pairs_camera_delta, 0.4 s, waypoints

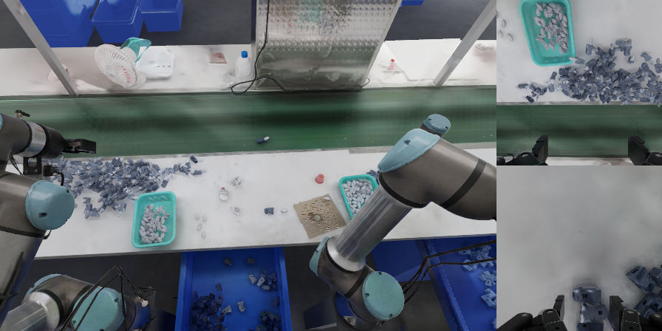R 628 28 1171, -1 54 84, -45 75 -49, 53. L -471 -42 761, -2 8 100, -100 3 -2, 87. Camera 1047, 1 -55 -84

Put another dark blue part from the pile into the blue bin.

R: position x=+0 y=+21 z=+30 rotation rx=-0.1 ry=+0.0 rz=+0.1 grip=-1 | L: grip=+1
